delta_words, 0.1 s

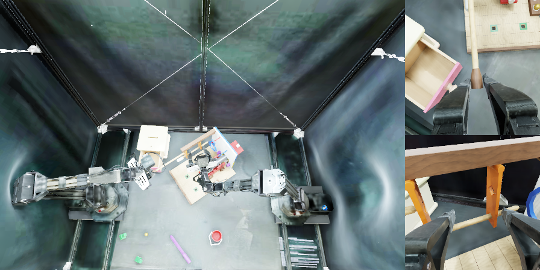R -3 1103 455, -25 14 96, 97 0 25, 61. L -216 1076 324, 49 81 33, 56 -1 -83, 14. Camera 1248, 2 90 44, 100 -2 0

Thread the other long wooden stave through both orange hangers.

R left 7 down 1 away 11 tipaway 0 open 1 L right 3 away 3 tipaway 0 close 14
